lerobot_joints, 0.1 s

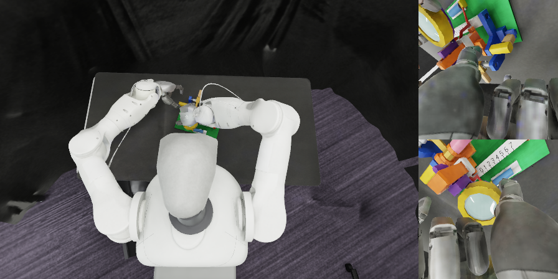R joints 118 -12 -52 92 -118 -13 5, 440 20 117, 38 -5 -92, -10 -100 2, 83, tips -51 -53 201, -48 -150 198, -17 -77 100, 3 -78 93, 23 -84 83. L joints 81 -36 -1 70 -83 24 -6, 547 84 112, -16 -34 -93, 99 -11 -13, 65, tips -52 59 201, -51 136 201, -20 75 101, 1 77 96, 18 80 85. Camera -9 -42 1240, 30 -2 -95, -2 -100 1
{"right_j1.pos": 118.2, "right_j2.pos": -11.7, "right_j3.pos": -51.6, "right_j4.pos": 92.1, "right_j5.pos": -117.7, "right_j6.pos": -13.2, "right_j7.pos": 4.8, "right_grip.pos": 86, "right_thumb_x.pos": -51.4, "right_thumb_y.pos": -53.2, "right_thumb_z.pos": 200.5, "right_index_x.pos": -48.4, "right_index_y.pos": -149.6, "right_index_z.pos": 197.6, "right_middle_x.pos": -17.2, "right_middle_y.pos": -77.3, "right_middle_z.pos": 99.8, "right_ring_x.pos": 2.7, "right_ring_y.pos": -78.4, "right_ring_z.pos": 93.2, "right_little_x.pos": 22.6, "right_little_y.pos": -83.7, "right_little_z.pos": 83.4, "left_j1.pos": 81.2, "left_j2.pos": -36.5, "left_j3.pos": -1.0, "left_j4.pos": 70.5, "left_j5.pos": -83.3, "left_j6.pos": 24.0, "left_j7.pos": -5.8, "left_grip.pos": 68, "left_thumb_x.pos": -52.4, "left_thumb_y.pos": 59.1, "left_thumb_z.pos": 201.2, "left_index_x.pos": -51.4, "left_index_y.pos": 135.5, "left_index_z.pos": 201.2, "left_middle_x.pos": -19.7, "left_middle_y.pos": 75.0, "left_middle_z.pos": 100.6, "left_ring_x.pos": 0.8, "left_ring_y.pos": 77.0, "left_ring_z.pos": 95.6, "left_little_x.pos": 18.1, "left_little_y.pos": 80.3, "left_little_z.pos": 85.4}

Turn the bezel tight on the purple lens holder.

{"right_j1.pos": 118.2, "right_j2.pos": -11.7, "right_j3.pos": -51.6, "right_j4.pos": 92.1, "right_j5.pos": -117.8, "right_j6.pos": -13.2, "right_j7.pos": 4.7, "right_grip.pos": 69, "right_thumb_x.pos": -48.7, "right_thumb_y.pos": -59.3, "right_thumb_z.pos": 200.8, "right_index_x.pos": -46.3, "right_index_y.pos": -144.1, "right_index_z.pos": 198.3, "right_middle_x.pos": -17.2, "right_middle_y.pos": -77.3, "right_middle_z.pos": 99.8, "right_ring_x.pos": 2.7, "right_ring_y.pos": -78.4, "right_ring_z.pos": 93.2, "right_little_x.pos": 22.6, "right_little_y.pos": -83.7, "right_little_z.pos": 83.4, "left_j1.pos": 81.2, "left_j2.pos": -36.5, "left_j3.pos": -1.0, "left_j4.pos": 70.5, "left_j5.pos": -83.3, "left_j6.pos": 24.0, "left_j7.pos": -5.8, "left_grip.pos": 70, "left_thumb_x.pos": -52.3, "left_thumb_y.pos": 59.6, "left_thumb_z.pos": 201.1, "left_index_x.pos": -51.0, "left_index_y.pos": 134.7, "left_index_z.pos": 201.2, "left_middle_x.pos": -19.6, "left_middle_y.pos": 74.9, "left_middle_z.pos": 100.6, "left_ring_x.pos": 0.8, "left_ring_y.pos": 76.9, "left_ring_z.pos": 95.7, "left_little_x.pos": 18.0, "left_little_y.pos": 80.4, "left_little_z.pos": 85.3}
